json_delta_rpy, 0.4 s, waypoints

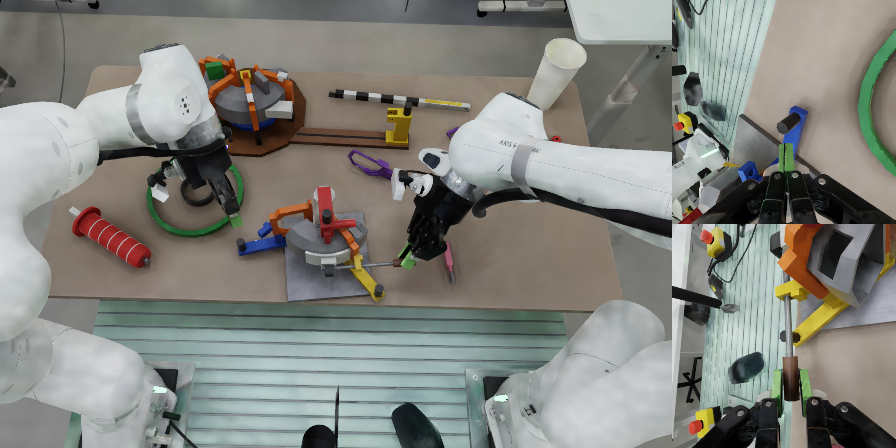R 231 -139 108, -49 45 -74, 86 10 -50, 15. L 307 192 93, -50 -28 -82, 71 40 -57, 0. Camera -150 0 1036, 44 0 -90, 2 -100 1

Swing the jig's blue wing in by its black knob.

{"right": {"position": {"x": 0.1, "y": 0.1, "z": 0.2}, "grip": 0.00}, "left": {"position": {"x": -3.9, "y": -1.6, "z": -41.0}, "rotation": {"roll": -0.1, "pitch": 0.2, "yaw": 0.4}}}
